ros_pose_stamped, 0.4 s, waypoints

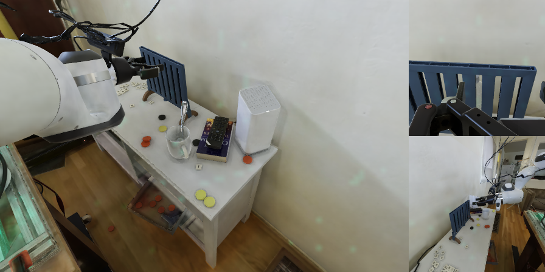R 554 25 263, 97 12 -23, 12 -99 -1, 89. Camera 187 -588 593, 50 51 -70, 70 -71 -3
pose: {position: {x: 0.5538, y: 0.0254, z: 0.2631}, orientation: {x: -0.782, y: -0.047, z: -0.621, w: 0.041}}
gripper: {position: 0.0890}

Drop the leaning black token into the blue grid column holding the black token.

pose: {position: {x: 0.5243, y: 0.0260, z: 0.2536}, orientation: {x: -0.781, y: -0.057, z: -0.619, w: 0.049}}
gripper: {position: 0.0892}
